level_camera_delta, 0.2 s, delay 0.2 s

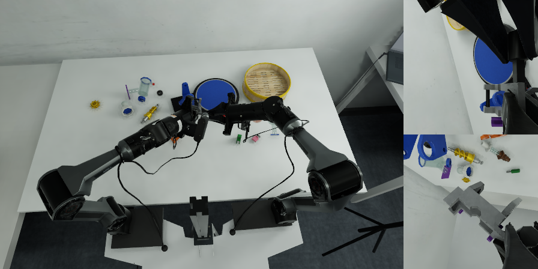R 22 686 431, -84 50 23, -15 20 -97, 19. L -31 675 440, 43 58 69, -26 81 -52, 6. Camera 924, -1 89 46, 100 1 0

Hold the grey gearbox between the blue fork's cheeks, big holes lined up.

R500500500500500500483 L500500500500500500514
